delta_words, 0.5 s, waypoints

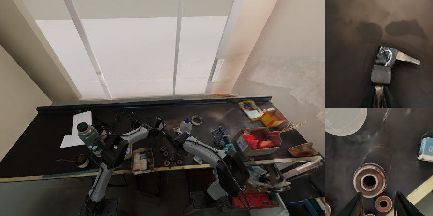R 131 802 359, 22 93 29, 81 -1 -59, 31. L -33 882 534, 26 86 43, 80 6 -60, 8. Camera 907, 0 74 68, 100 0 0

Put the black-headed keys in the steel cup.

R right 0 tipaway 0 open 1 L left 9 up 87 away 23 tipaway 8 cw 6 tipleft 1 close 8
